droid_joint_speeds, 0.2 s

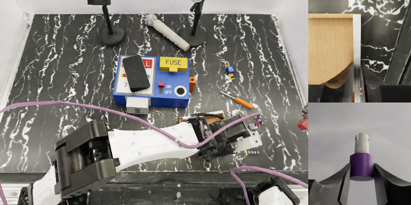R joints -55 43 25 40 -64 -67, 254 -430 340, 97 18 15, -15 -6 99, 36. L joints -73 127 98 -31 3 6, 147 -188 40, 9 -50 -86, -99 -17 -1, 9. Camera -2 1 717, 42 0 -91, 0 -100 0

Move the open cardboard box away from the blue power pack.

[0.00, 0.00, 0.00, 0.00, 0.00, 0.00, 1.00, 0.00, -0.03, 0.05, -0.13, -0.01, -0.01, 1.00]
